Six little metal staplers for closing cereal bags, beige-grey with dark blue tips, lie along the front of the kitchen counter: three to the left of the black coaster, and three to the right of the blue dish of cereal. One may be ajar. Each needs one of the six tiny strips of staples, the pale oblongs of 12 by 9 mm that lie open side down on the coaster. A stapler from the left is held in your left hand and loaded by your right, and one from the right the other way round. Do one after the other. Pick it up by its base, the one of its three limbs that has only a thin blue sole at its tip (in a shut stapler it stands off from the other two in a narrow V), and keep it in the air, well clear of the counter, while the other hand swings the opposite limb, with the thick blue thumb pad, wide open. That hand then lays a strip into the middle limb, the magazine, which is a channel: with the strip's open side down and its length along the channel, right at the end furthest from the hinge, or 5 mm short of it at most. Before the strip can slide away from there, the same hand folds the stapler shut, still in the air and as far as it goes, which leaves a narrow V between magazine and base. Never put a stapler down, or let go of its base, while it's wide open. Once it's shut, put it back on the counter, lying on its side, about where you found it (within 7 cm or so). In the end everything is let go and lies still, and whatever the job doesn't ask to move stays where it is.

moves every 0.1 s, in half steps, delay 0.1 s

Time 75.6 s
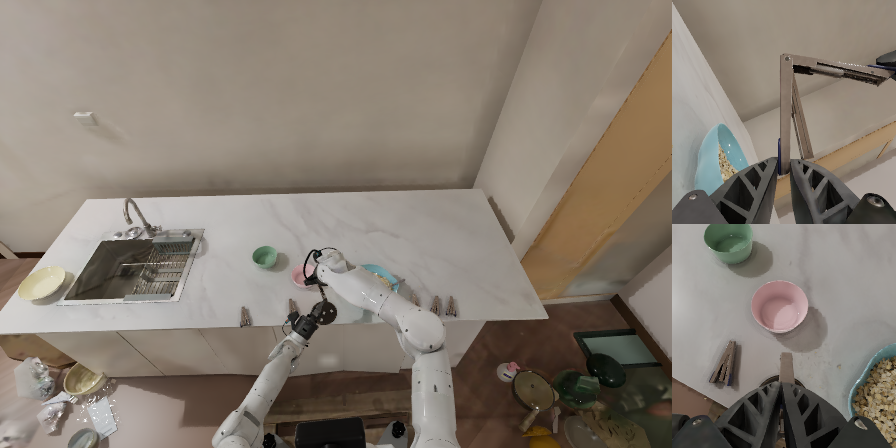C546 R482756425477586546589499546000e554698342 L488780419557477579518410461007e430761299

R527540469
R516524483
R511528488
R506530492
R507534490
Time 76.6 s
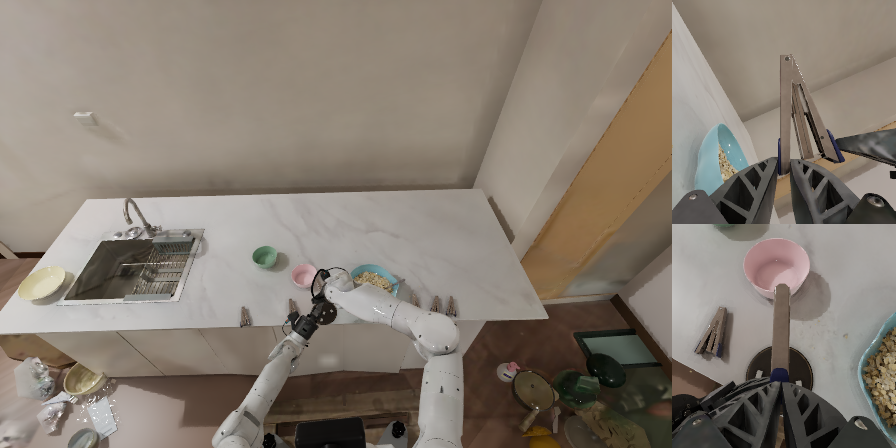C546 R487771418477586546589499546000e563700341 L488780419557477579518410461007e430761299

R500514500
R500516500
R500512500
R501508498
R501506498 L501496498
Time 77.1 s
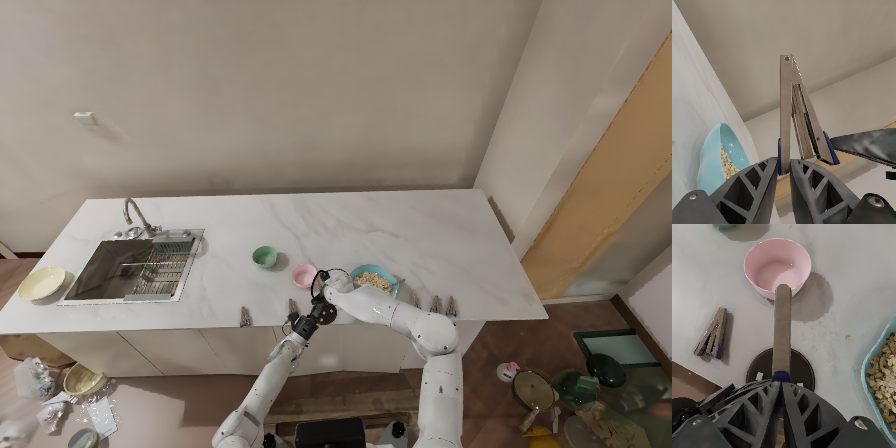C546 R486772418476585546589499546000e563700341 L488781419557478579519410461007e430761299

R501506498 L501496498
R503506499 L502496501
R503506499 L502496501
R503506499 L502496501
R503506499 L502496501
R509480487 L502496501
R515452476
R511446479
R505464496504500502531 L488510498493500514494
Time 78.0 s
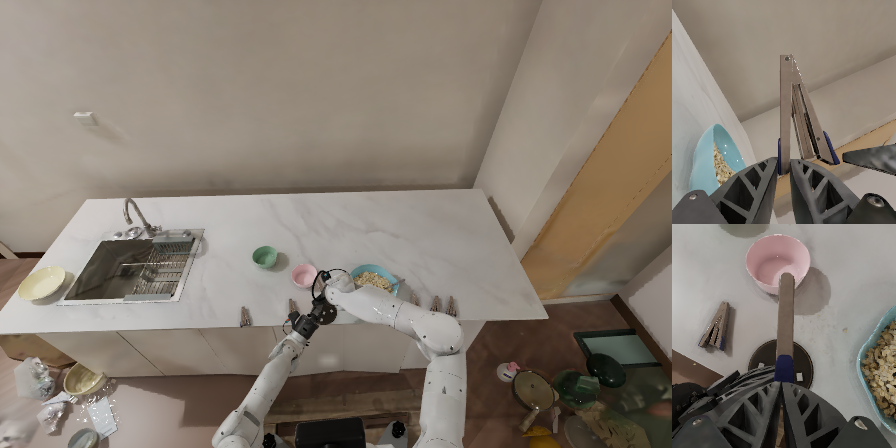C546 R488768415477586545589499546000e566699340 L488779419557476579518410460007e429760299

R502486501502500501531 L480510496487502529494
R499494502502500501521 L468502492486504536494
R499494502500500500505 L462498491487506534494
R499494502 L448498491487504534494
R499494502 L438498493488504536494
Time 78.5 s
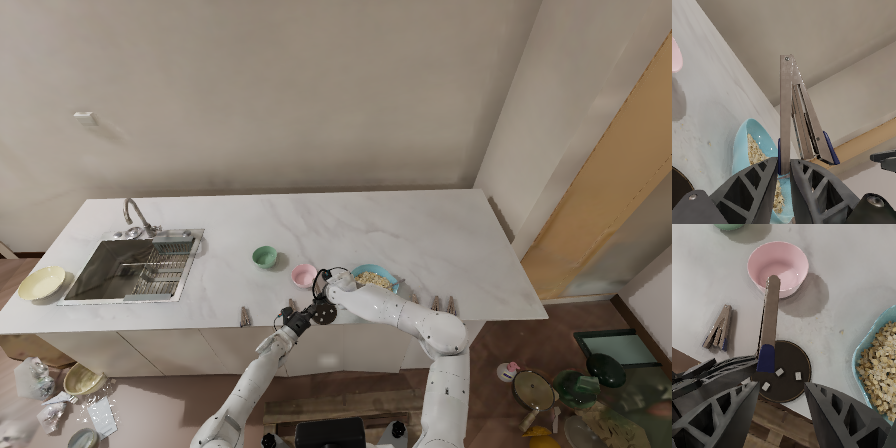C546 R488765414477586546589499546031e567697340 L481780419561501579540413470007e416757295

R499496502 L434496492489504535494
L429498494490502533494
Re498486499 L453498495493502521494
Re498484499 L452498497493502521494
R501496503 L437504496490504528494e473478495
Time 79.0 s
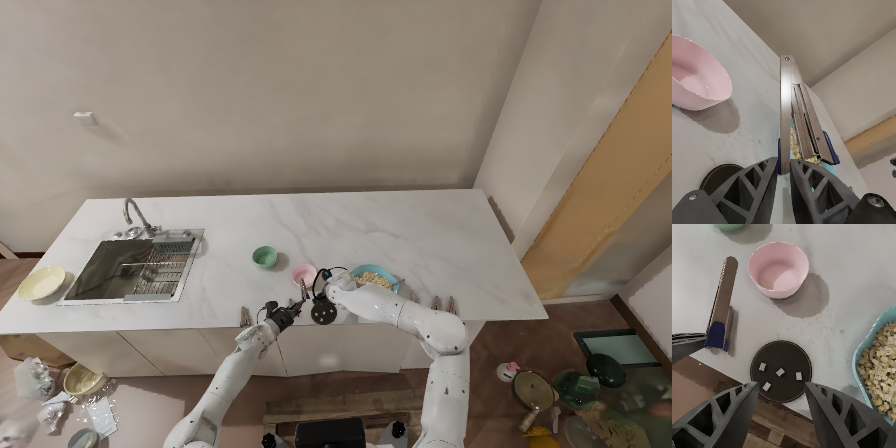C546 R488765415477586546589499546031e567696340 L466779417560524576561424476007e403749293

L439500500492502523494e480482496
L441498501492500520494
L433508494490502528494
L440504498492500523494
L443512497492502523494
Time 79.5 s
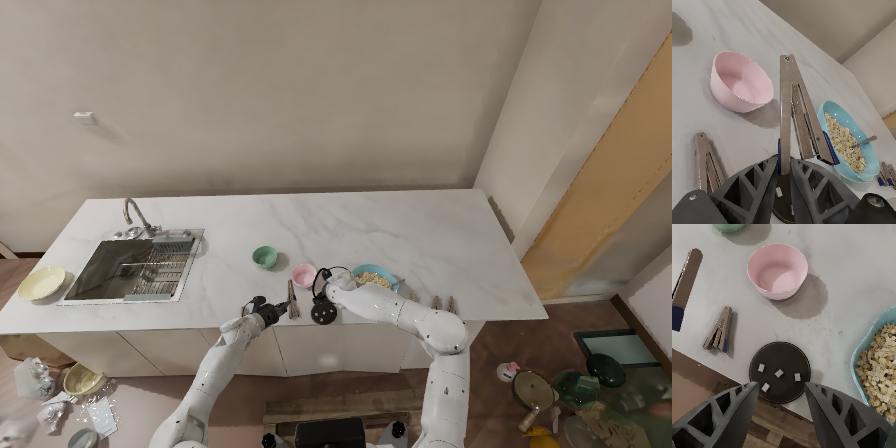C546 R488765415477586546589499546031e567695340 L451780416554543572576438480007e397743293

L435520495490504528494
L440516498491500522494
L442520499491502522494
L432532496489504530494
Re498488499 L446520499492500523494
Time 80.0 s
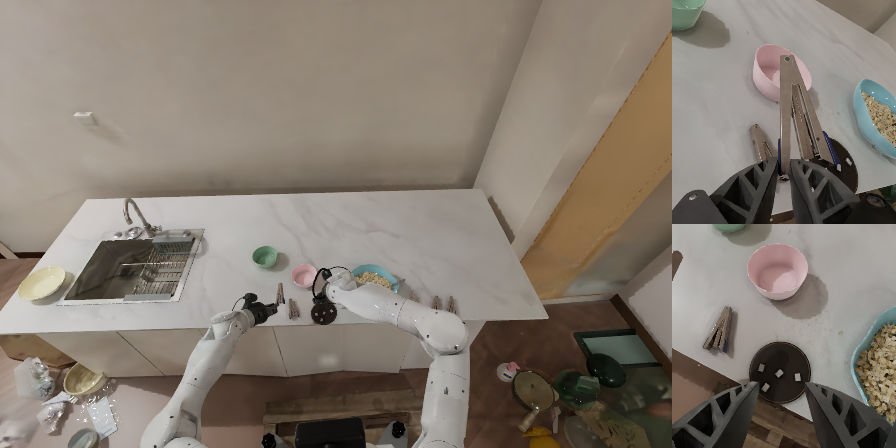C546 R488765415477586546589499546031e567695340 L438784415546559566587454481007e395737295

Re498486499 L455526499491502522494
R499496502 L444542495488506532494
L443550497487506534494
L454554498487506534494
L467558498487508534494
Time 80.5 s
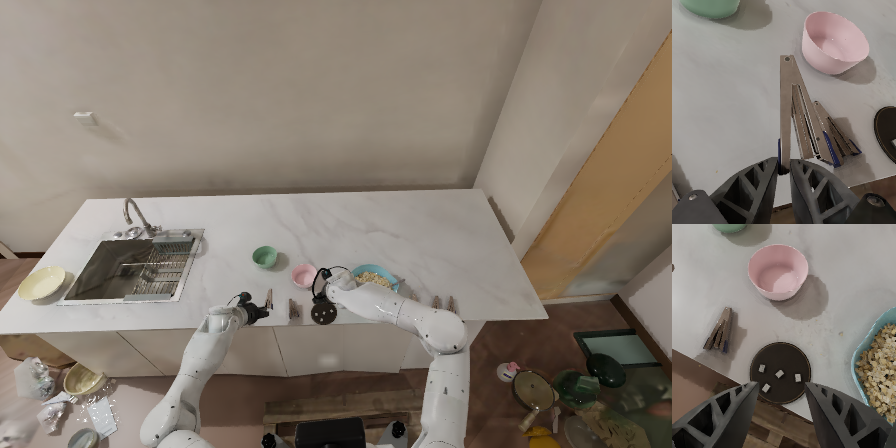C546 R488764415477586546589499546031e566693340 L425793415531575558595476480007e395733300

L479556498489508530494
L486542497492504520494
L490536497495502513494
L489532499497502510494
L495532497496502507494e505492512
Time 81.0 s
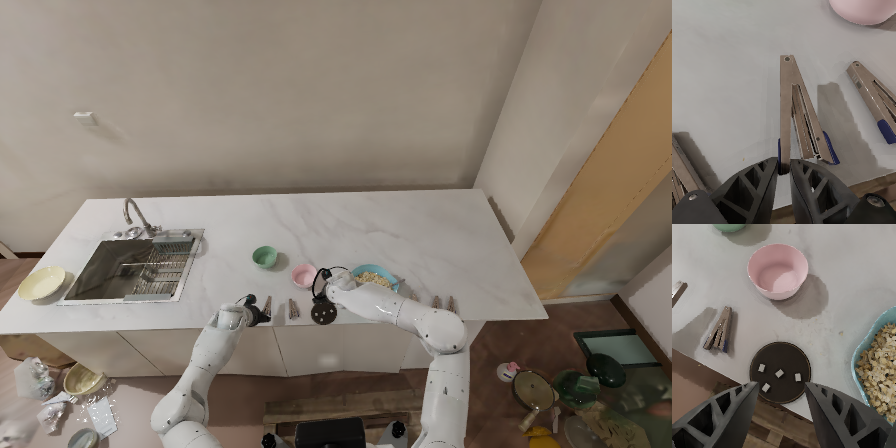C546 R488765415477586546589499546031e566693340 L421804415518584552597494476007e399733305

L494526499497500505494e503490511
L491520500498500508494
L492518498499500506494
L494518499
L493520496497500505494
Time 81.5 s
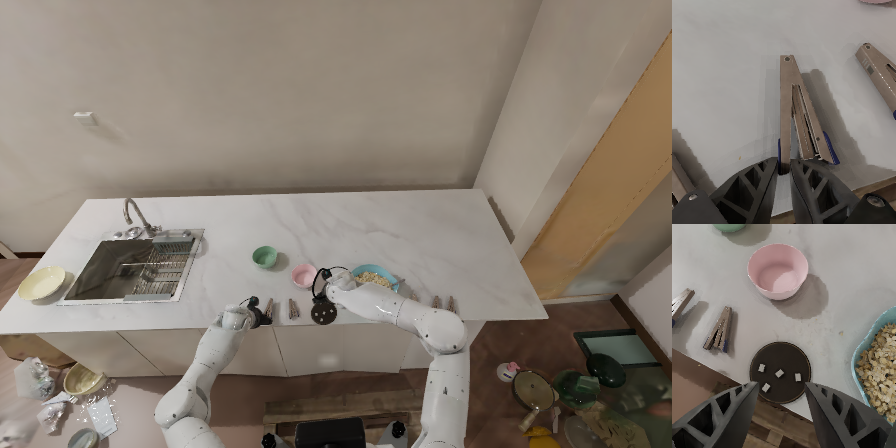C546 R488765415477586546589499546031e566693340 L421809415516585551597497475007e400732307

L494522495497500505494
L495514497
L492508498
L493506496
L495504497
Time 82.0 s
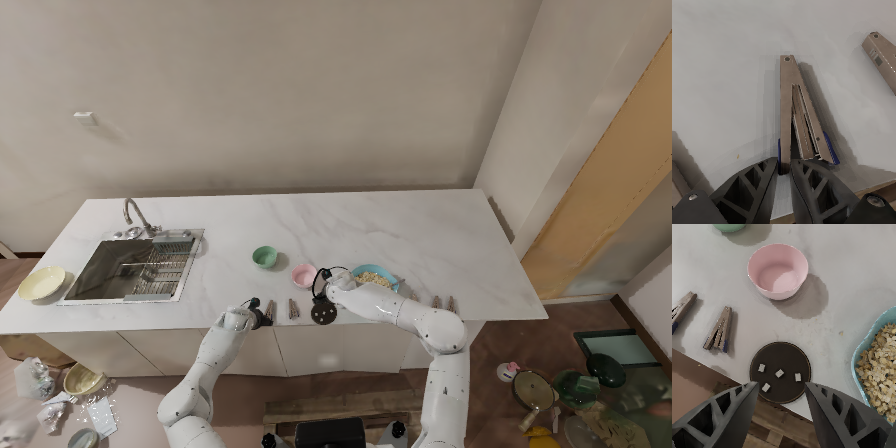C546 R488765415477586546589499546031e566693340 L421811415514585550597499475007e401733308

L495504497
L495504497
L496504498
hold
L496502498
hold
L498500499500500500514
L498500499500500500509
L495484488500500500505
L494466481
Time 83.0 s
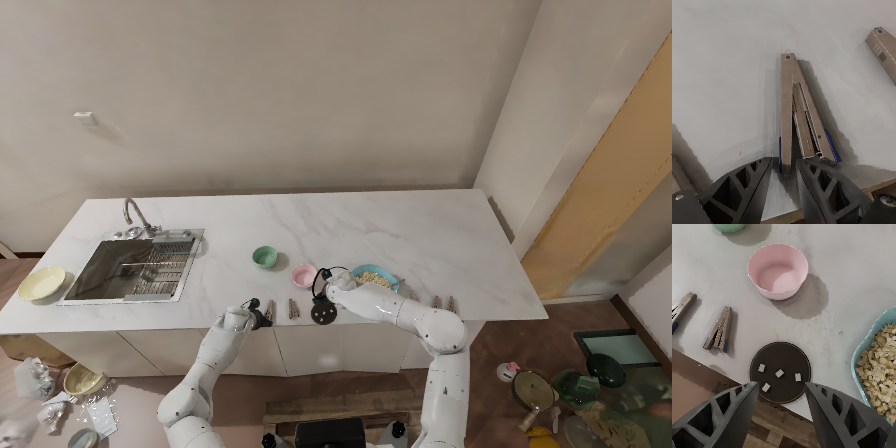C546 R488765415477586546589499546031e566693340 L420811414513586550597499475016e401733307

L519454485501486498500
L548454491501474498500
L575466494502478496500e512518499
L583478496502482496500e519518510
L566488499503488499500
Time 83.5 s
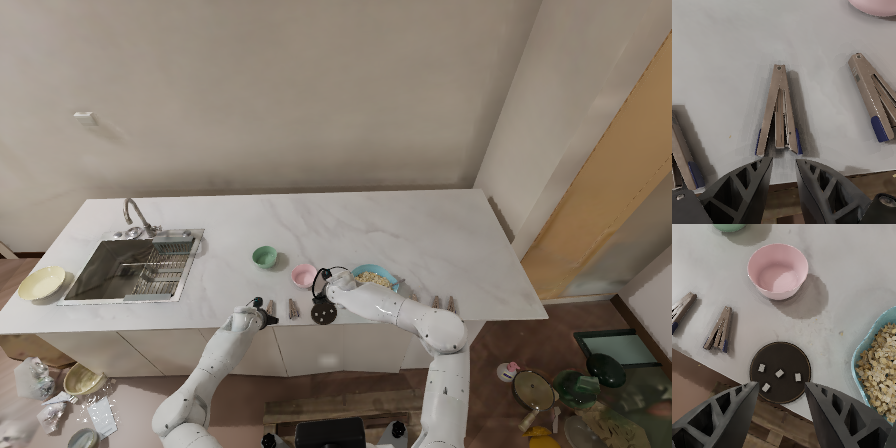C546 R488765415477586546589499546031e566693340 L427803411504586551600500492016e400735304

L567494501504488497500
L560498502501486498500
L564498502499490497500
L544496503501492498500e518500516
L533502506502492496500e514496516
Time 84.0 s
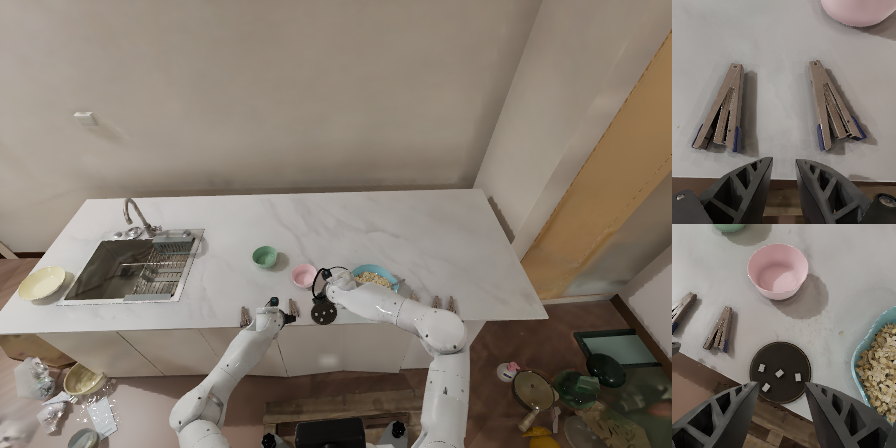C546 R488765415477586546589499546031e566693340 L441803411498586552600500504016e407740307

L525506509502494501500
L526508507500494500500
L521506507501494498500
L517504507
L516504504501496498500
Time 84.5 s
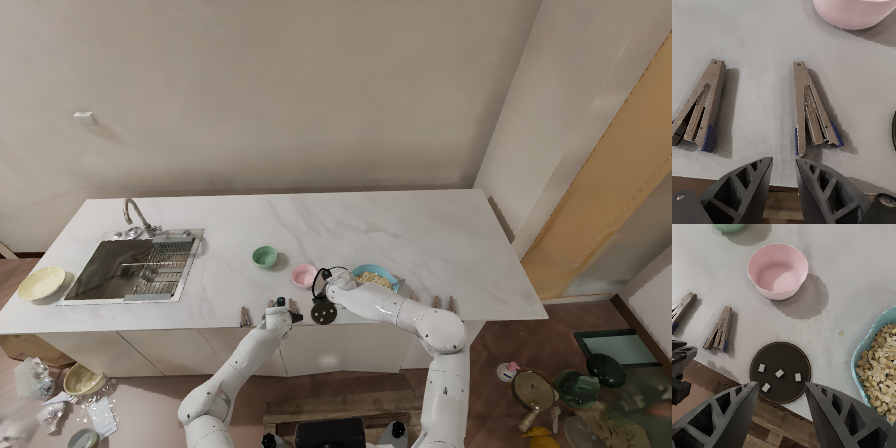C546 R488765415477586546589499546031e566693340 L446804412495585552599500510016e411741310

L516504504500494500500
L518506505
L513504505501498498500
L507500504
L506498501
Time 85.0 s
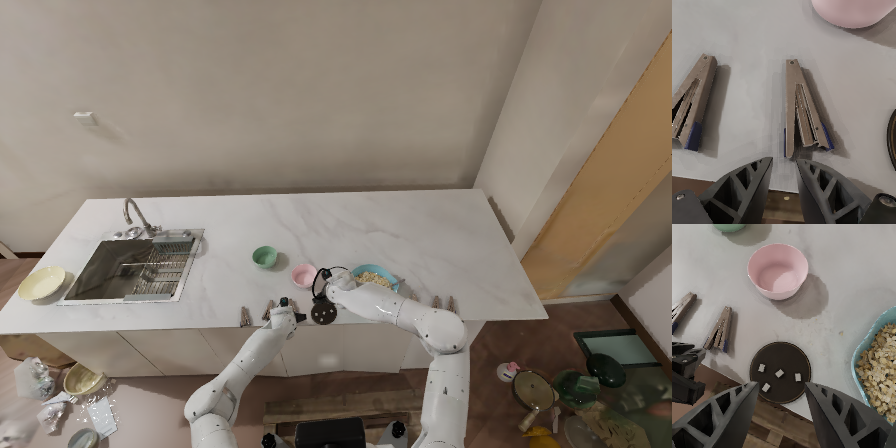C546 R488765415477586546589499546031e566693340 L449806413493585552599500514016e414742311

L506498501
L504498500
L504496502
L504498502
L504498502
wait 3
L499512502
L498524504
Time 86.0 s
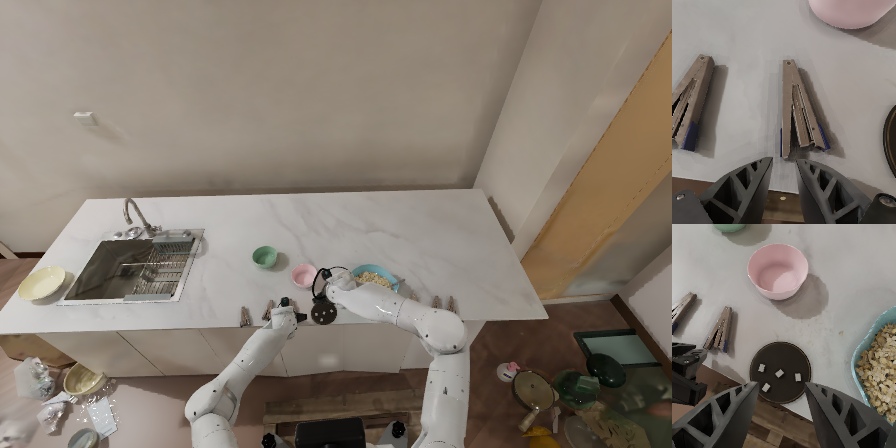C546 R488765415477586546589499546031e566693340 L449806413493585553599500514016e414742312

L500522500
L500520500
L500518504
L498518504
L498512504
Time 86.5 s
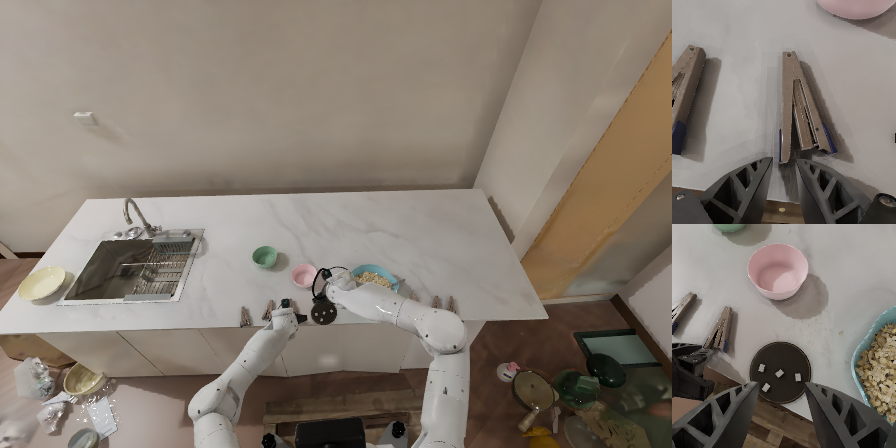C546 R488765415477586546589499546031e566693340 L449811414493585552599499514016e416743312

L499506506
L498502508
L498500508500502500494
L498500508500502500494
L499500506499502502488
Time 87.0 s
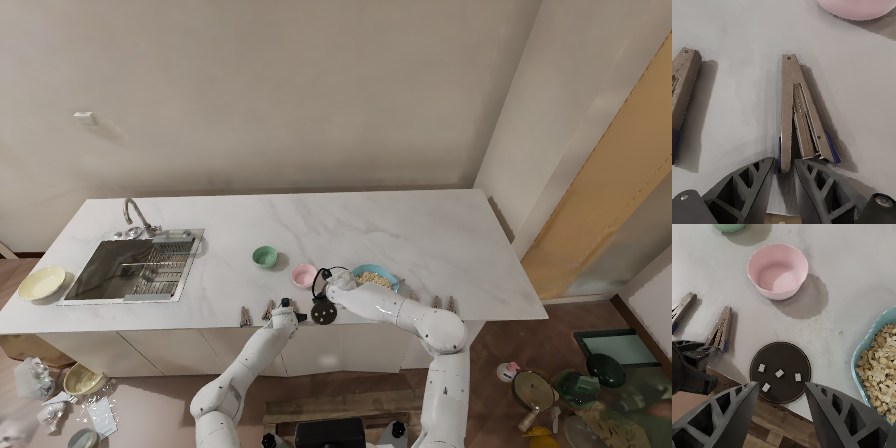C546 R488765415477586546589499546031e566693340 L449811416494585553599499514012e417743313

L501502503499500502490
L500502500500500500493
L498502499500500500494
L498502499500500500494
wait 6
L498472499503500495494
L500440500508500489494
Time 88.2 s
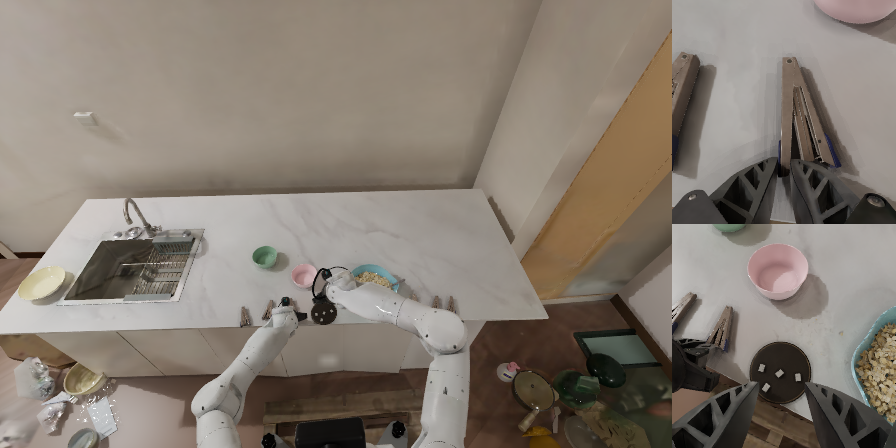C546 R488765415477586546589499546031e566693340 L449811417494585553599498513008e417742313

L500438504510500489494
R501500498 L510442503514498482494
L515438501521498473494
R502500496 L519436503523500469494
R504502497502500501500 L522442500522500471494
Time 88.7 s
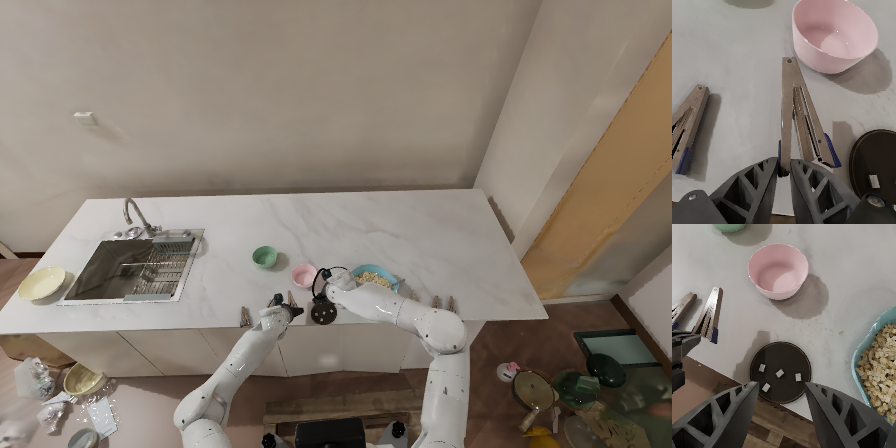C546 R488765415477586546589499546031e566693340 L450796417507577563597480513008e408742307

R504502497 L531446501522500471494
R504502497 L534452500523502469494e487520464
R502502496 L538460500521504468494e495524466
R502502496 L538468502520502470494
R503504495 L541472503520502470494
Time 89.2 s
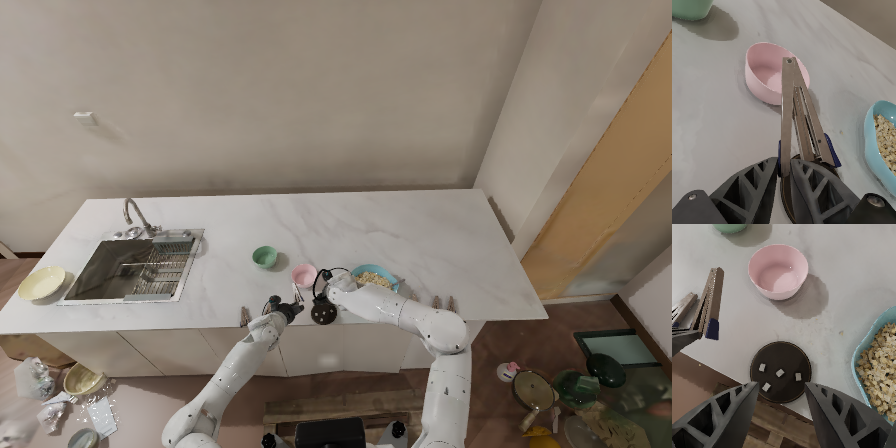C546 R489765414476585546589499546031e567693339 L459784417528558577588452505008e403745298

R505504496502502501500 L545478501519504469494
R505502496 L546486502519504469494
R503504495 L548492503519504469494
R503504495 L548500503517504468494
R503506495 L546502502517504468494
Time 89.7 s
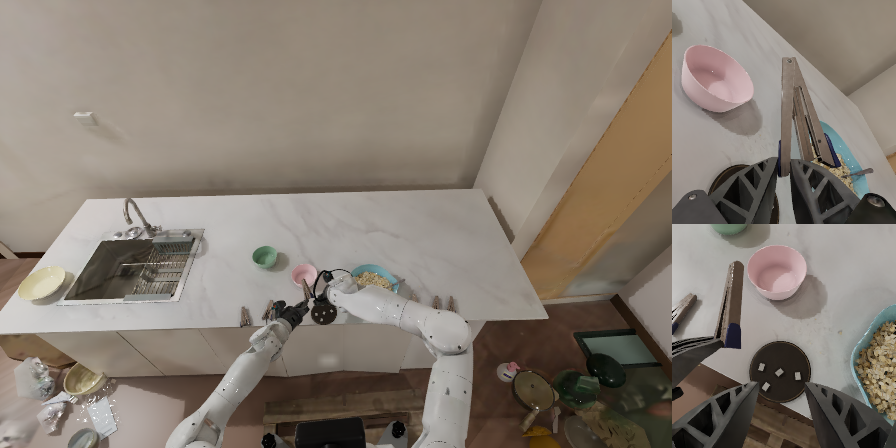C546 R489765413476585548589499546031e569693339 L471779418544532584570430491008e406751294

R503506495 L544506503517506468494
R503506495 L541506503514506469494
R502504496 L522506505508502481494
R502504496 L520502506508502481494
R502504496 L522496505511502479494
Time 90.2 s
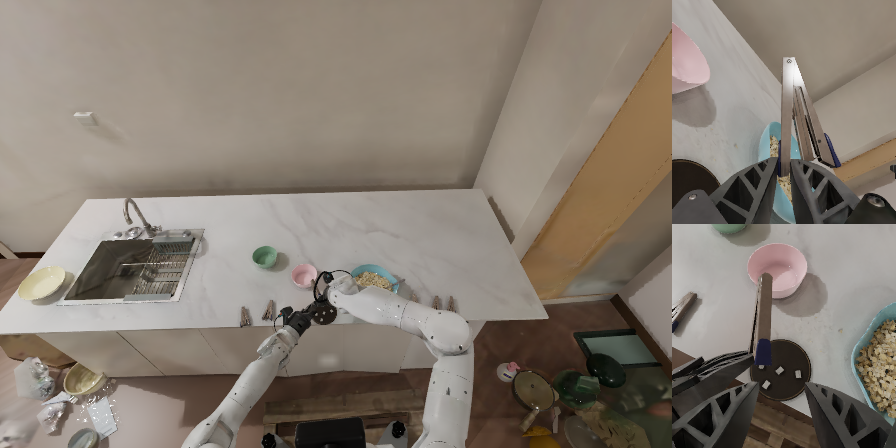C546 R489765413476585548589499545031e569693339 L480780418553510584551417478008e414757293

R502504496 L523502503508502480494
R501504498 L518502505508502480494
L512500507508502480494
R501502498 L513500505508502481494
R501502498502502501500 L511498506506502485494
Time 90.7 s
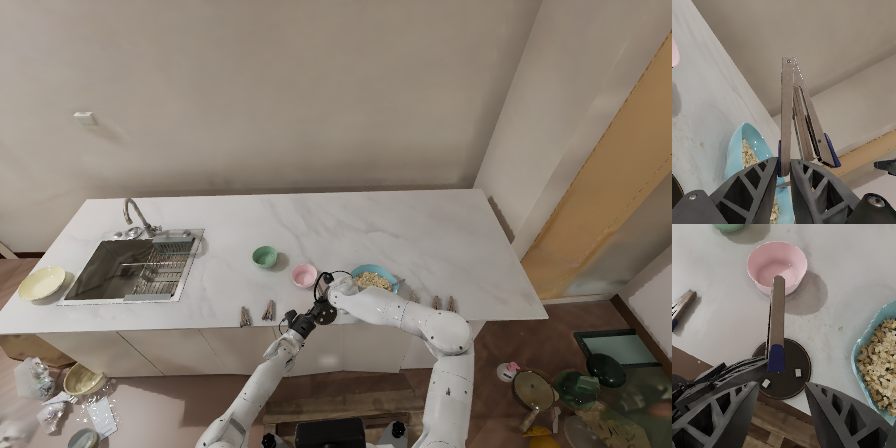C546 R490766412476585547589499545031e569694339 L485780418556492583534411469008e421760295

L510496507509504478494
R500504500 L510494507514506469494
L507502508507502483494
L501502507
L500494504
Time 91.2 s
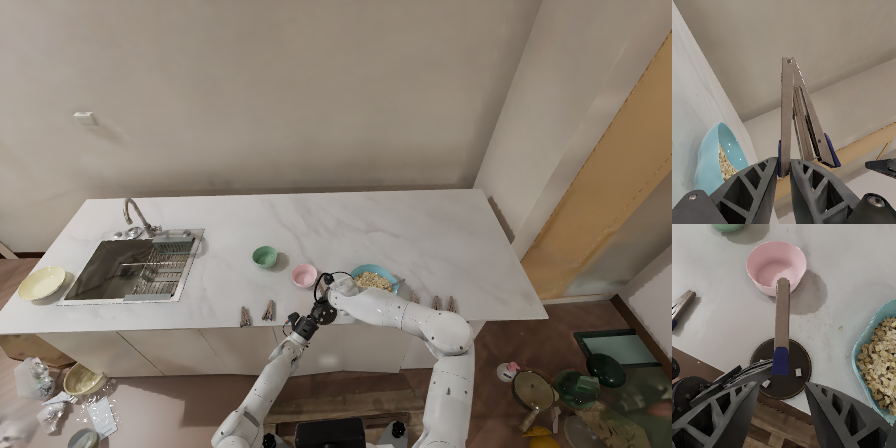C546 R490766412476585548589500545031e570694339 L488780419556477580518410461008e430761299

L500494504
L498496504
L498496504
L501496503
L502496501
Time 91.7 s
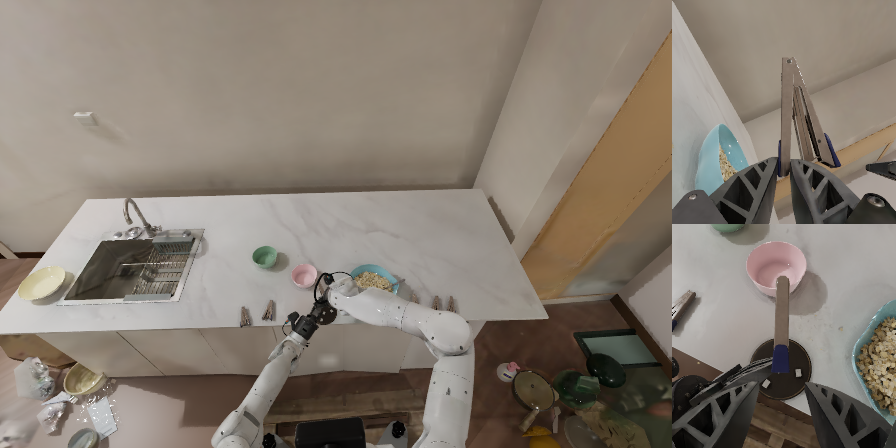C546 R490766412476584548589500545031e570694339 L488780419556477580518410461008e430761299

hold
hold
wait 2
R497520505499502502500
R493540510499506502500
R491546513
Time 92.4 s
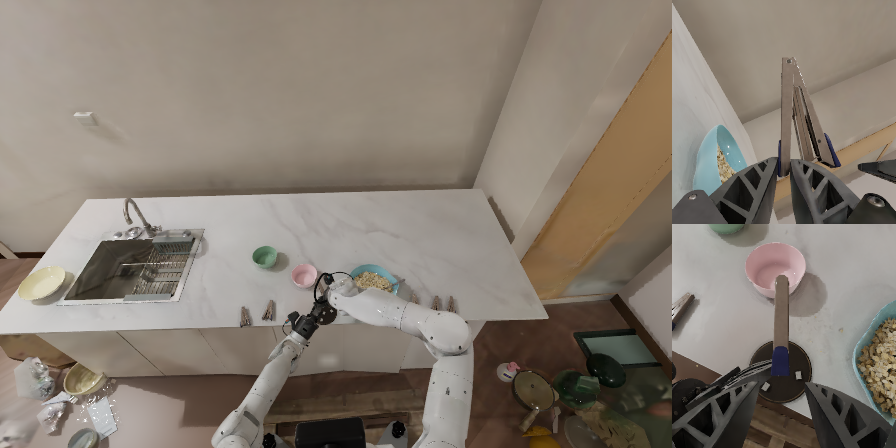C546 R489768413476584549590500543031e569695339 L488780419556477580518410461008e430761299

R488540514
R493522510498500499479
R497510501498500499479
R498502499499500502489
R498502499499500502495
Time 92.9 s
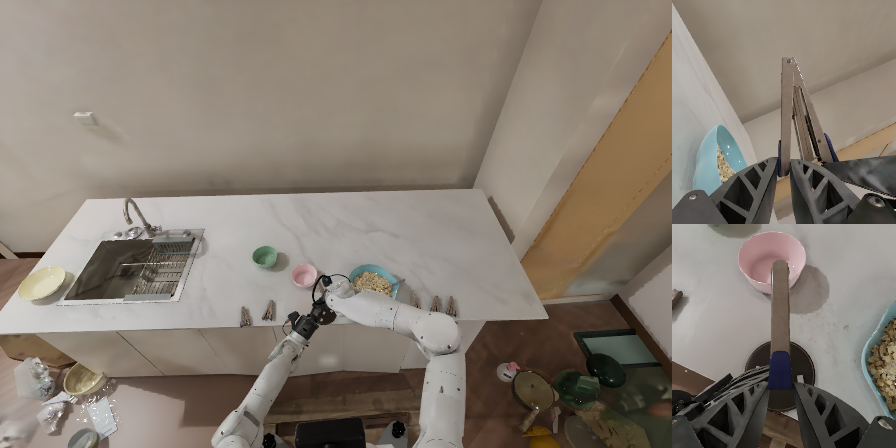C546 R488775416478585548591500542016e565698340 L488780419556477580518410461008e430761299

R500474500504500502495
R500446500509500505495
R493428510511500508504
R491428518511500508500e514490496
R485432528512500507500e503496499
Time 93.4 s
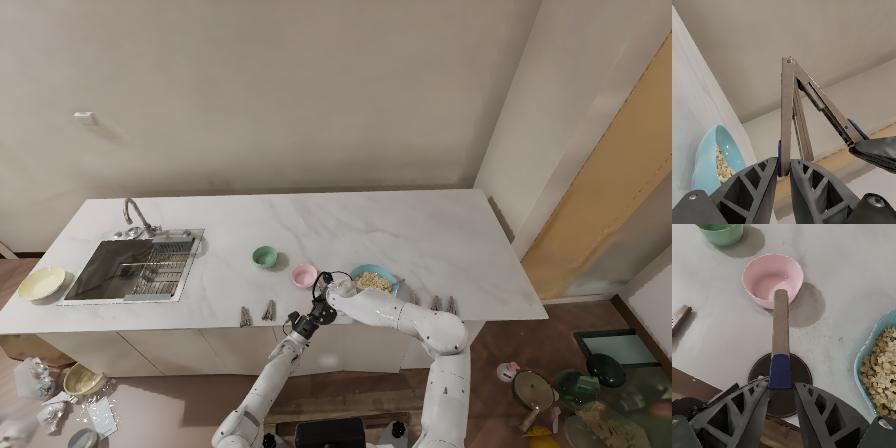C546 R487765417475581553591500542016e567696340 L488779419556477580518410461008e430761299

R484442535511500506500
R479452543511500506500
R475452552512500507500
R473462556511500506500
R471470559512500504500
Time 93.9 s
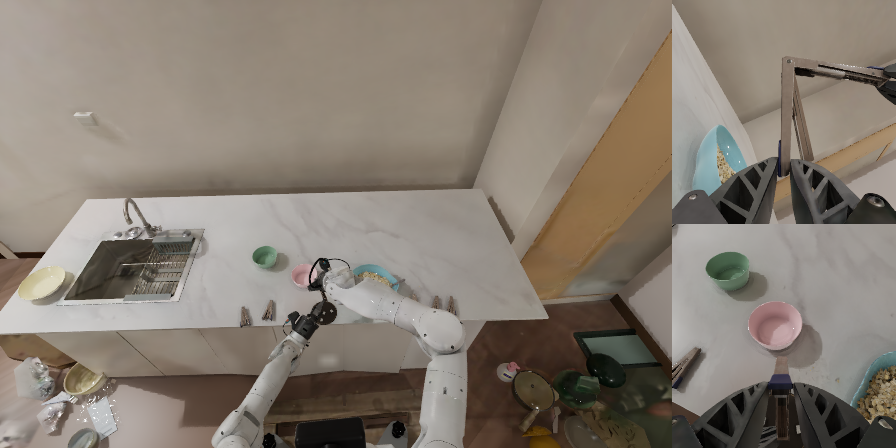C546 R483754427471575560591501542016e564695340 L488780419556477580518410461008e430761299

R470482561513500505500
R470494561512500507500
R471508559511502506500
R471516559511502506500e441538505
R471526555511500506500e440544502
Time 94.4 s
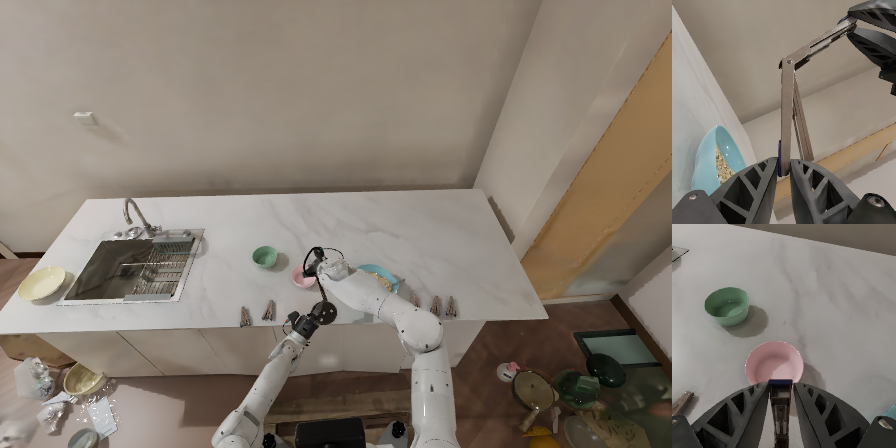C546 R476752442468567567590500543016e552698342 L488779419556477580518410461008e430761299

R476534546511502506500
R485522528507502504500 L501504498
R487520520505500503500 L501504498
R488520523507500504500
R492514516505502503500
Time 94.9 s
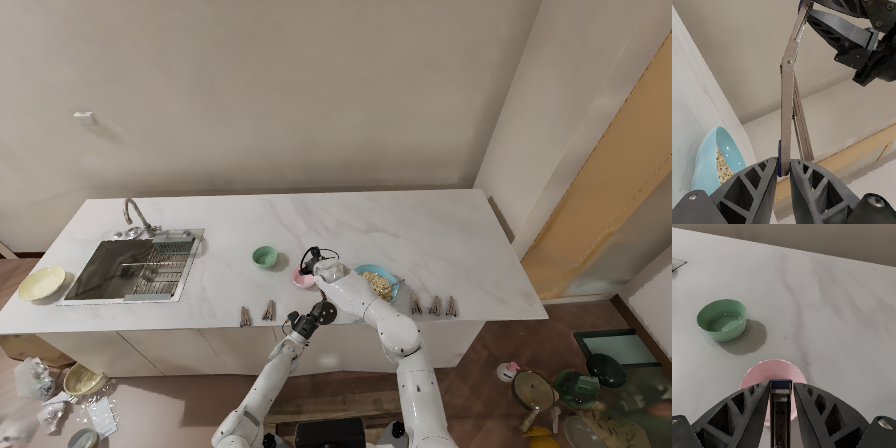C546 R471759451466561571590501543016e541706342 L487779420555477580518410461008e430761299

R494506511
R497504510505500503500
R498502508506500501514
R501498507502500501510 L505500498
R506488489500500500505 L502496501
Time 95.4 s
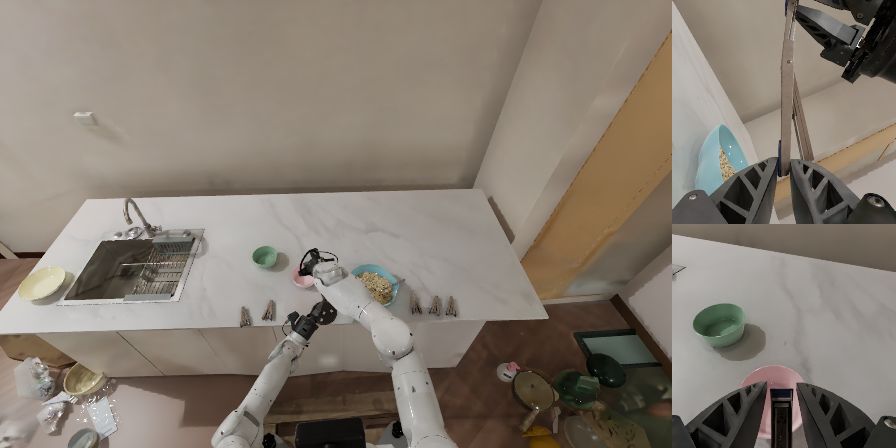C546 R470762453465559573590501543023e538709342 L488780419556477580518410462008e430761299

R513480475 L501494503
R509480482 L499494502
R510488498 L500496500
R504494502
R500496500
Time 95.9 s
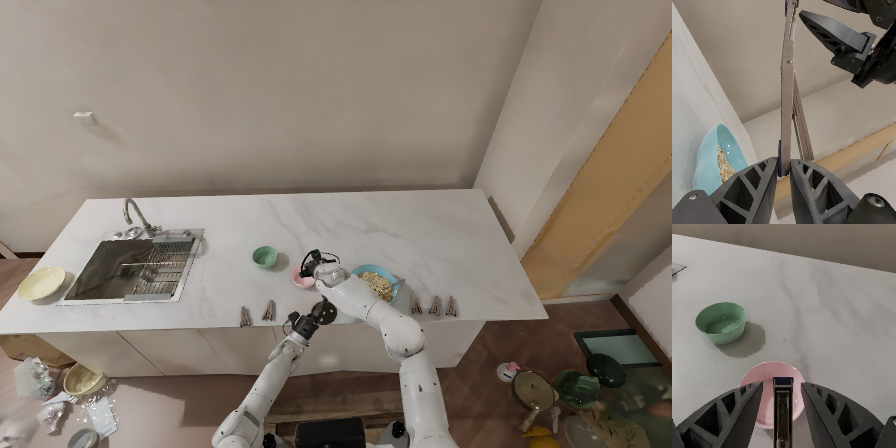C546 R472760450466559573590500543026e544707342 L488780419556477580518410461008e430761299

R500496500
R500496500
R502496501
hold
hold
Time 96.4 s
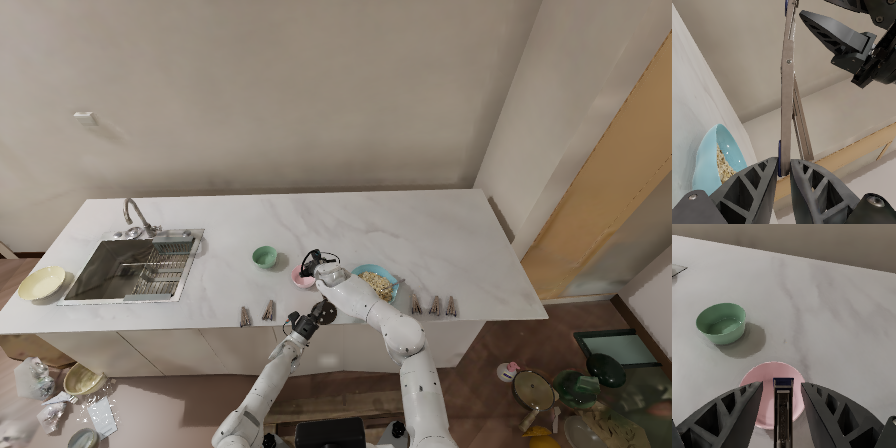C546 R472760450465559573591500543026e544706342 L488780419556477580518410461008e430761299

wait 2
R502470496493498496500 L485498499
R504442493488496493500 L471498496
R504430500494496495500 L471498496
R520466479490496493490 L457496491
R536500453484494492490 L440494489
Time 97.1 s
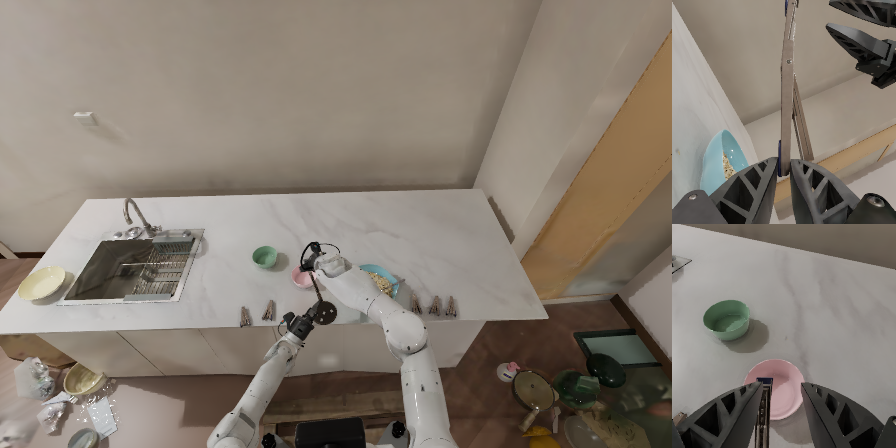C546 R473752447466566567589500545024e545701343 L482779418556477580518410461008e427760298

R536506462488496493494 L445496494
R535524473494498495500 L465496493
R528546467494498495500 L474496493
R527554467491498495500 L473498495
R527560471491498495500e531532496 L480496496
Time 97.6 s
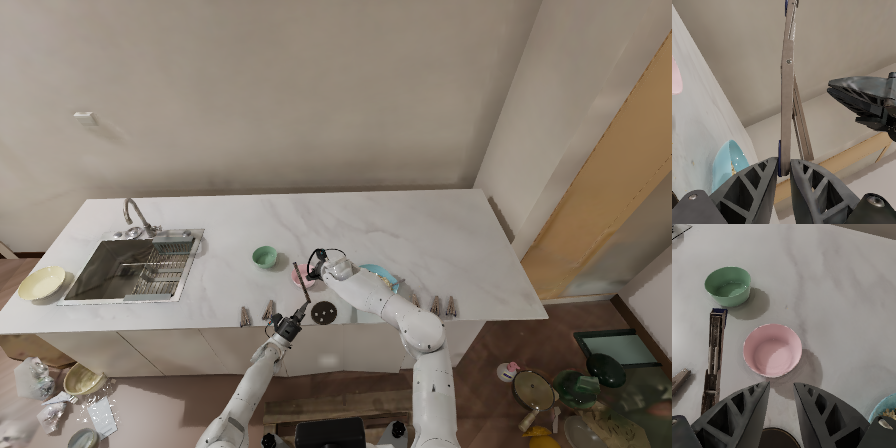C546 R480757438468573560588499548016e555699342 L471779417556477580518410461008e420760295

R527566471493498496500e530536495 L482496495
R522568471492498498500 L484498496
R523568474493498496500 L486498497
R523568474493498496500 L486498497501500498494
R520566474493498496500 L486498497e503504495
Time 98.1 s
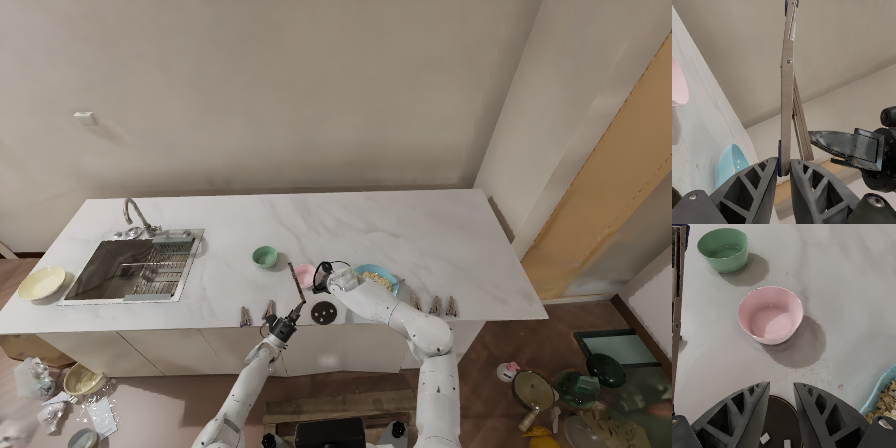C546 R485771431468577556587500550016e561706341 L467778416556477580518410461008e418759294

R519566476494498495500 L488502498
R518570474494498495500 L489500499
R517566473495498497500e513536493 L495500497
R517566475493498496500e511538492 L495500497
R518572474491498495500 L494498499
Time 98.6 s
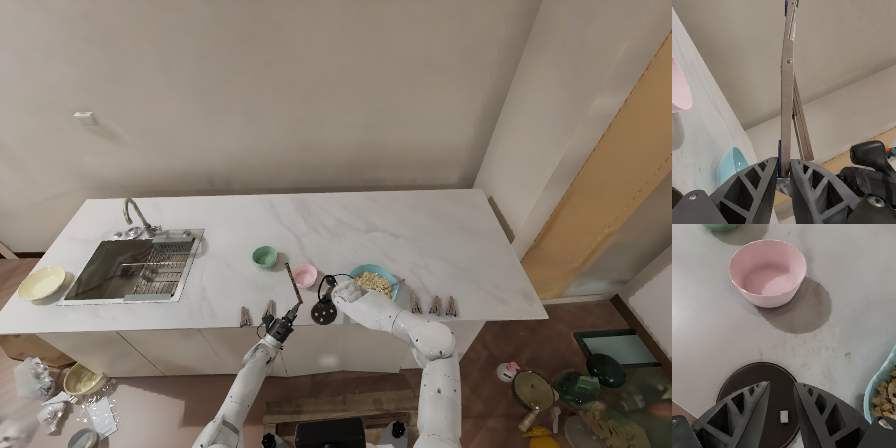C546 R489786426470580552586499551016e564711340 L464778416555477580518410461008e418759293

R518566478493498496500 L494498499
R514542487
R512534490495500497500 L498500499501498498494
R510534489495500497500
R510534489496498495500
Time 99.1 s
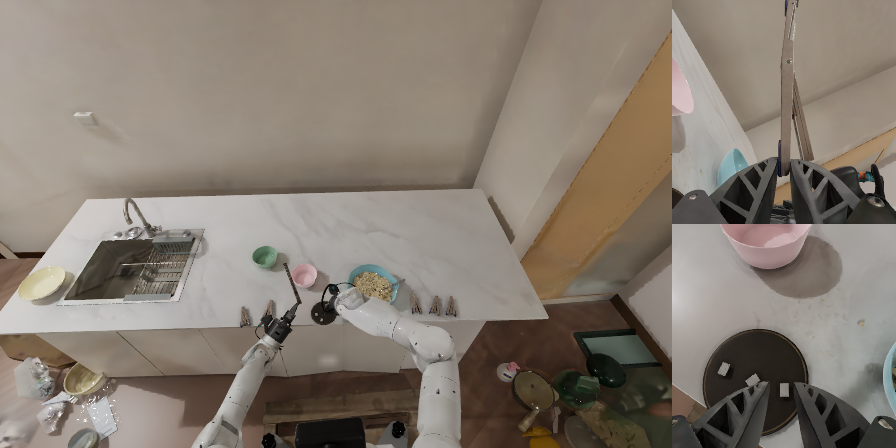C546 R492797422471583547585500552016e564716339 L463778415555476580518410461008e417759293

R507528490
R505522494
R504522493496500498500
R505520494
R504520493496498498500
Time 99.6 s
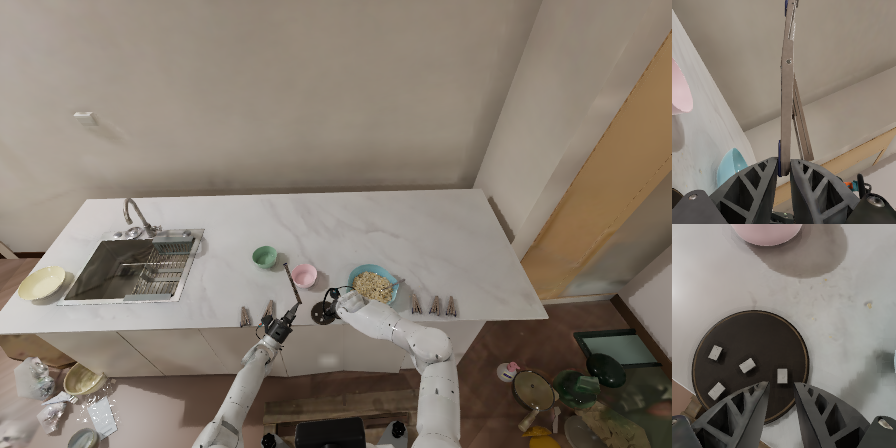C546 R493802420472585545585500553016e564718339 L463778415555476580518410461008e418759293

R504520493
R505516496
R504510497
R503506499
R503504499
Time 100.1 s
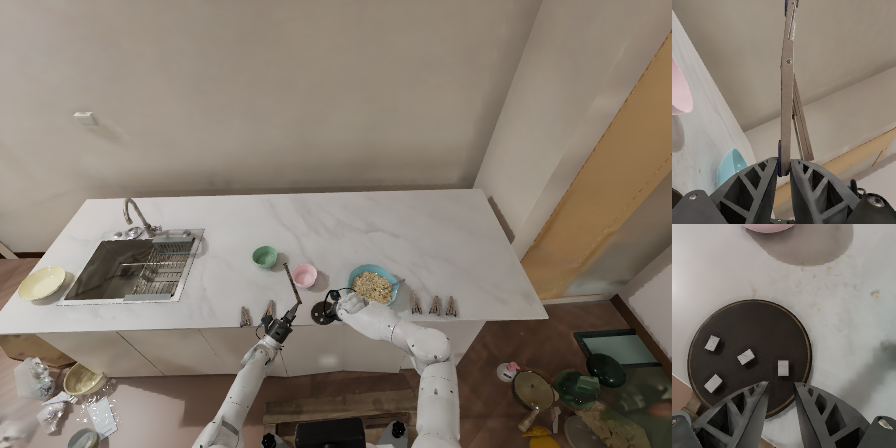C546 R494805419472585544584500554016e563719339 L463778415555476580518410461008e418759293

R503504499
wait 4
R498506504
R497512505
R495514506
R493514505
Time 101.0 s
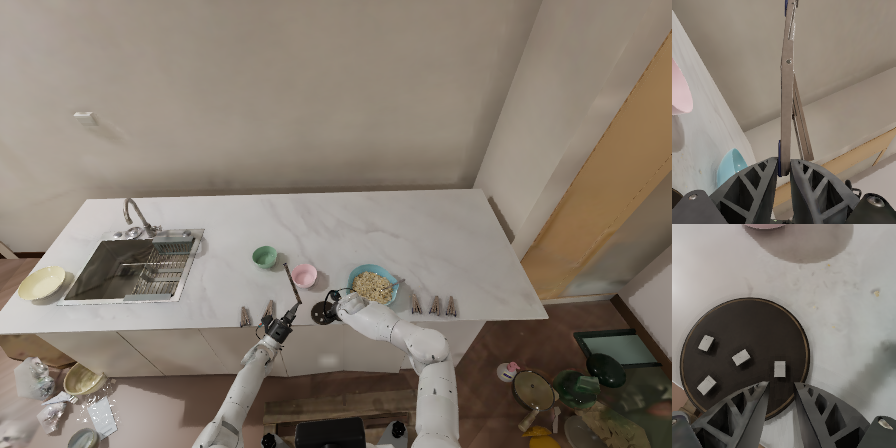C546 R494807420472585544584500554016e562720339 L463778415555476580518410461008e418759293

R493512505
R495508502
R496510503
R496512503
R497510501
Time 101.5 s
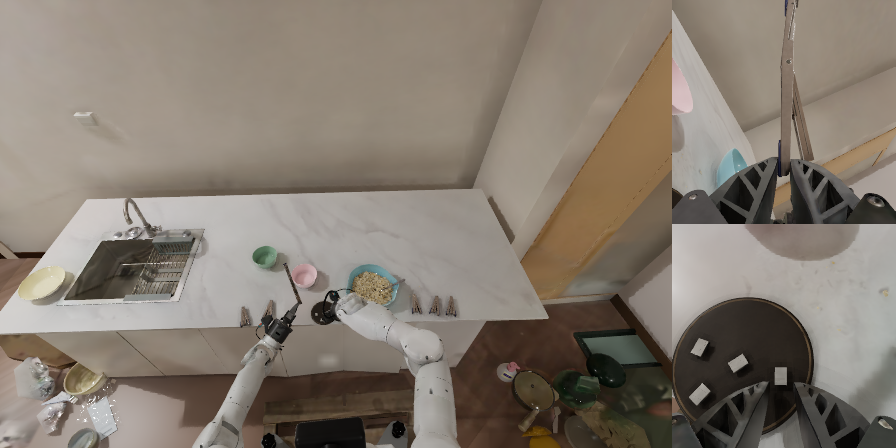C546 R493809421472585544584500554016e559721339 L463778415555476580518410461008e418759293

R497506501
R500506500
R500506500
R498506499
R500500500
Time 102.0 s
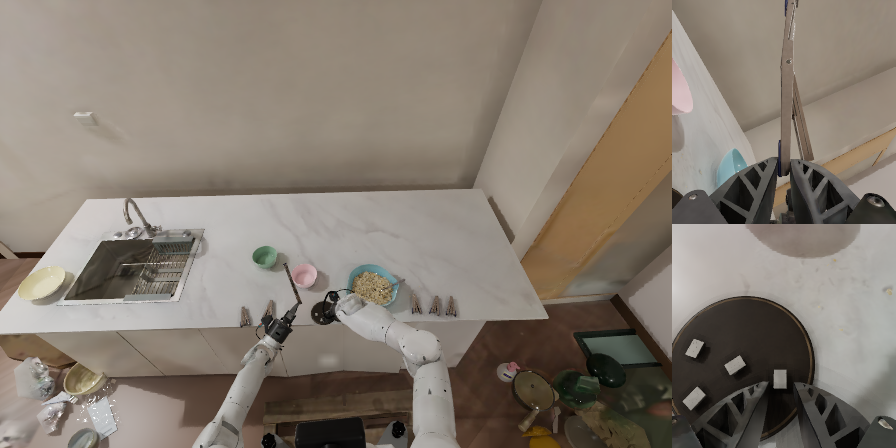C546 R493810422472585544584500554016e558722339 L463778415555476580518410461008e418759293

R500500500
hold
hold
R501498498
hold
R500496500
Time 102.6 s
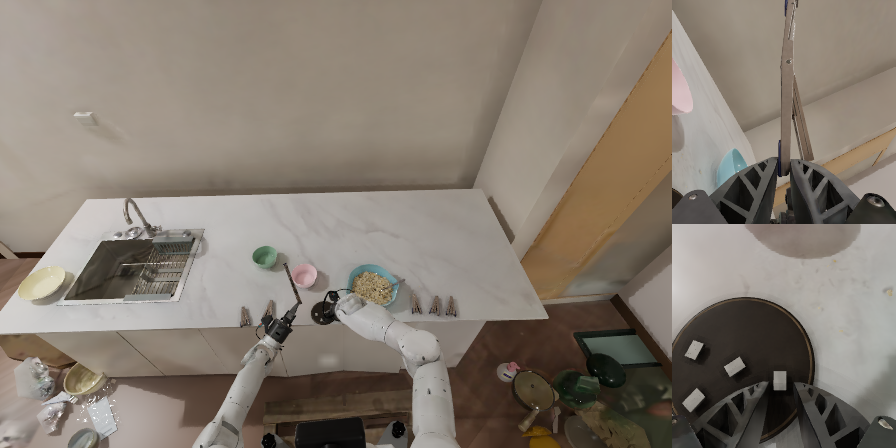C546 R493810422472585544584500554016e558722339 L463778415555476580518410461008e418759293

hold
R500496500502500501491
R500496500502500501491
hold
hold
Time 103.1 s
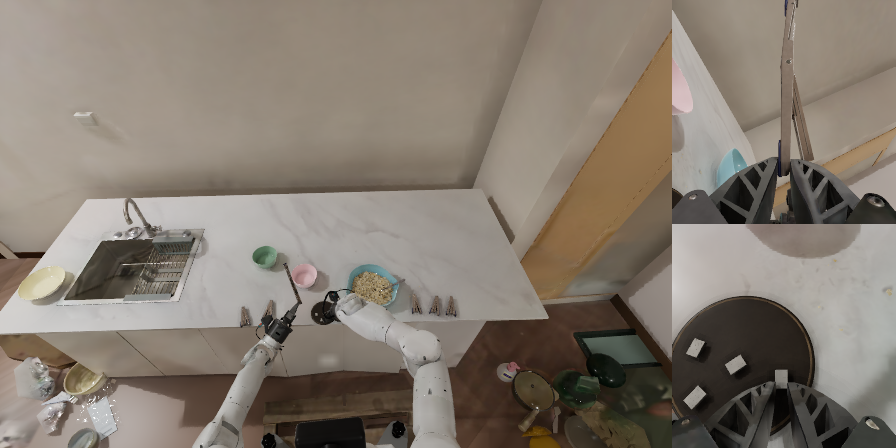C546 R493810422472585544584500554008e558721339 L463778415555476580518410461007e418759293

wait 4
R499470502
R499440502
R500432504502502501500
R501432503
R500430500500502500500
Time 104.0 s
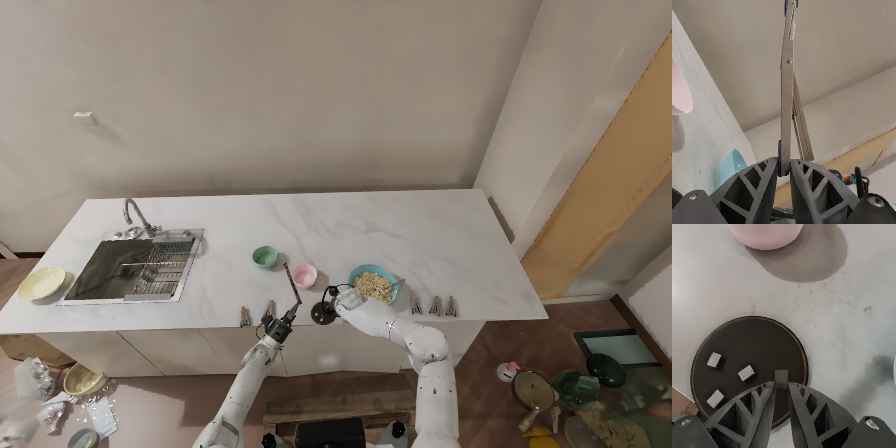C546 R493800422472585544585500553008e562717340 L463778415555476580518410461007e418759293

R498434504
R499432502502504501500 L502500501
R498428499
R496434500 L503498499
R495434497502504501500 L517500502
